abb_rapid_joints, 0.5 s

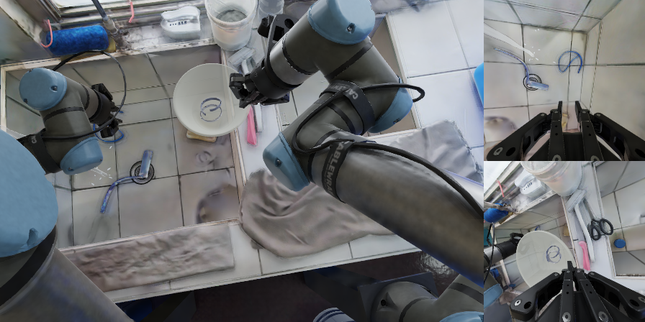R joints -58 -103 -120 -30 107 49, 501 -60 410, 10 38 -92, -24 -89 -40, 3. L joints -77 -129 -114 -17 82 -78, 613 273 212, 21 -7 -97, 98 1 21, 29. Camera 226 2 1048, 23 -5 -97, -19 -98 0
T_ROB_R: MoveAbsJ [-58.0,-103.4,-119.9,-29.7,107.4,49.3], vmax, fine, tool0;
T_ROB_R: g_MoveTo 3.2;
T_ROB_L: MoveAbsJ [-77.1,-129.2,-114.1,-16.6,81.9,-77.9], vmax, fine, tool0;
T_ROB_L: g_MoveTo 28.9;

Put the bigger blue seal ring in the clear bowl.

T_ROB_R: g_MoveTo 0.2;
T_ROB_L: MoveAbsJ [-76.0,-148.8,-103.2,-6.9,92.6,-46.7], vmax, fine, tool0;
